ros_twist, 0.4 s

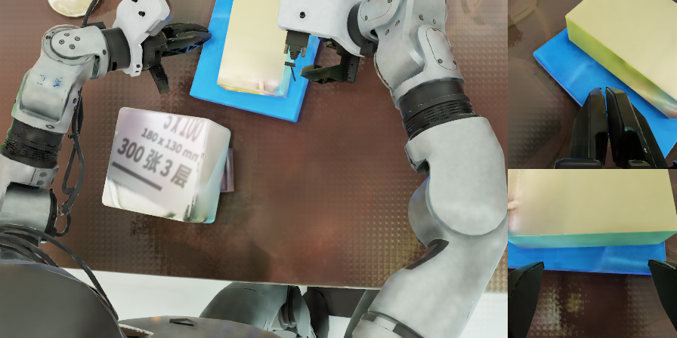R 365 -48 54, 10 68 -72, 99 -16 -1, 76. L 375 97 54, 35 -65 -68, -85 -52 7, 3. Camera 149 -198 721, 8 30 -95, 7 -95 -30

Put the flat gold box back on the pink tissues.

right_twist: {linear: {x: 0.000, y: 0.001, z: 0.000}, angular: {x: 0.00, y: 0.00, z: 0.00}}
right_gripper: {position: 0.074}
left_twist: {linear: {x: 0.002, y: 0.000, z: 0.002}, angular: {x: 0.00, y: -0.01, z: -0.01}}
left_gripper: {position: 0.004}
